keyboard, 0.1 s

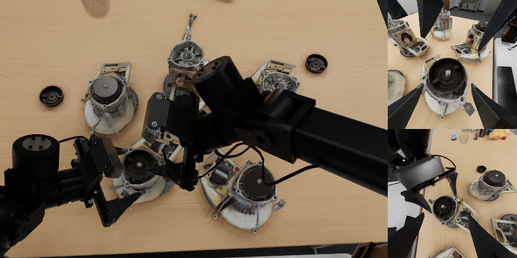R -57 540 209, -78 63 -1, 7 11 99, 78. L -113 608 188, 77 51 37, 44 -1 -90, 87. Camera 709, 1 91 42, 100 -1 0

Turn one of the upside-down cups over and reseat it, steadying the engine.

R> a4 r3 w10 k8 e5 j2 L> a10 r18 w5 q1 j1
